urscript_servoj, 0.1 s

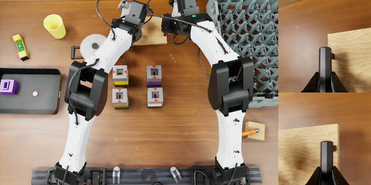R joints 12 136 112 -31 -13 19, 574 -82 82, 49 35 -80, 4 -92 -39, 14. L joints -22 140 117 -37 -33 -9, 567 102 82, 60 32 -74, 3 -93 -37, 14. Camera 33 24 898, 30 0 -95, -1 -100 -1
servoj([0.2117, 2.3793, 1.9615, -0.5362, -0.2284, 0.3387]) # right
rq_move(216) # right
servoj([-0.3858, 2.4413, 2.0350, -0.6396, -0.5677, -0.1485]) # left
rq_move(216) # left

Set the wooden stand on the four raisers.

servoj([0.2143, 2.3271, 2.1244, -0.6851, -0.2222, 0.3371]) # right
rq_move(255) # right
servoj([-0.3914, 2.3819, 2.1785, -0.7729, -0.5726, -0.1504]) # left
rq_move(255) # left
